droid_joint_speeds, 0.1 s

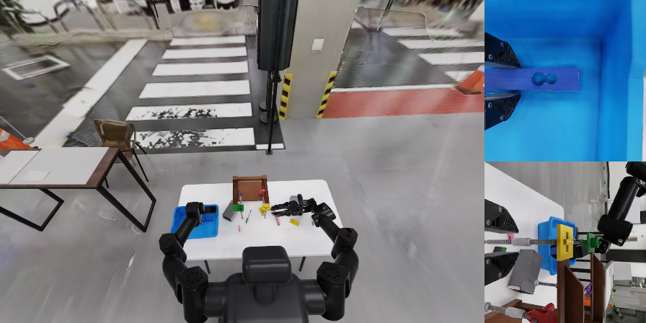R joints -50 -40 72 -51 -54 -27 72, 492 -128 203, 1 96 -27, 100 -1 0, 24. L joints -49 39 -63 -58 -23 21 -62, 534 383 21, 11 8 -99, -99 -8 -11, 31. Camera -84 47 1376, 65 1 -76, -2 -100 -3

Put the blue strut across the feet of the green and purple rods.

[0.00, 0.00, 0.00, 0.00, 0.00, 0.00, 0.00, 0.76, -0.02, -0.01, -0.03, 0.02, 0.01, 0.00, -0.11, 0.70]
